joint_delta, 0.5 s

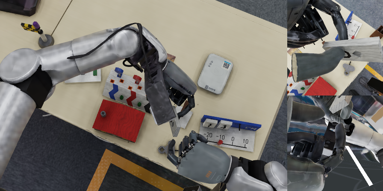R joints -64 -31 70 -111 70 -15 -23, 304 -15 364, 69 52 -51, -56 82 9, 21, tips -44 150 33, -12 171 84, -19 121 31, -40 123 35, -59 115 34. L joints -77 16 -67 -71 41 -60 19, 358 28 334, -68 -14 -72, -44 86 25, 8, tips 45 -121 79, 40 -141 116, 16 -111 61, -1 -116 67, -23 -112 66. Camera 140 -5 1228, 25 13 -96, 47 -88 0

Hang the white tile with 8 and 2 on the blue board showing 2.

R496525507550503474487503t500500500i500500500r500500500 L498499499502501499500492t500500501i500500500
